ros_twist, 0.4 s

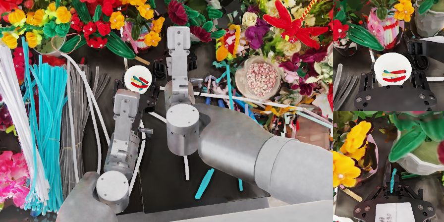R 459 -30 27, 82 -6 -57, -8 -100 0, 6. L 393 57 40, 91 -28 -31, -30 -95 0, 54. Camera 123 35 1035, 19 -3 -98, -14 -99 0

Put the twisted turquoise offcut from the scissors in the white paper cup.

right_twist: {linear: {x: -0.015, y: 0.008, z: 0.043}, angular: {x: 0.00, y: 0.00, z: 0.00}}
right_gripper: {position: 0.000}
left_twist: {linear: {x: 0.000, y: 0.000, z: 0.000}, angular: {x: 0.00, y: 0.00, z: 0.00}}
left_gripper: {position: 0.053}
